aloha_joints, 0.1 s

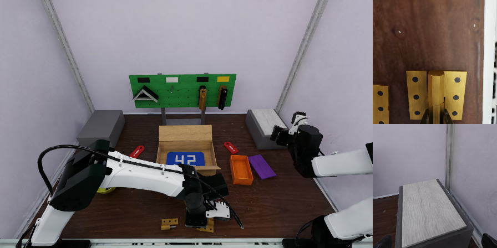R joints 2 82 24 47 16 7, 399 -433 172, 95 -24 -19, -25 -97 -5, 94. L joints -77 127 94 -46 2 19, 96 -48 19, 0 -18 -98, -99 12 -2, 15. Camera -162 2 664, 77 0 -63, 0 -100 0
[-1.342, 2.220, 1.639, -0.808, 0.035, 0.340, 0.15, 0.042, 1.429, 0.425, 0.813, 0.276, 0.117, 1.00]

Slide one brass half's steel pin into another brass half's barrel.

[-1.343, 2.219, 1.651, -0.820, 0.029, 0.340, 0.29, -0.025, 1.528, 0.623, 0.550, 0.142, 0.179, 1.00]
